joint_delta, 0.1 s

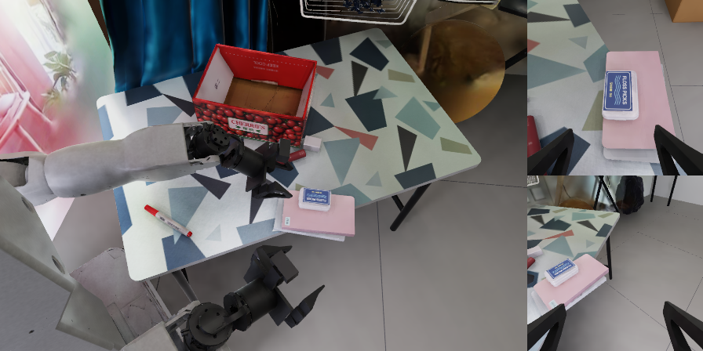R joints 30 -2 -3 126 -5 -27 0, 451 -249 178, 94 -1 -35, -2 -100 -2, 89. L joints 6 9 -27 -95 -3 42 21, 581 -56 100, 58 -54 -61, -68 -73 -1, 72. Camera 261 -376 869, 32 41 -86, 79 -61 0

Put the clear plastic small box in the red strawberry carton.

R498501503499502499498499 L533492486533500507516499
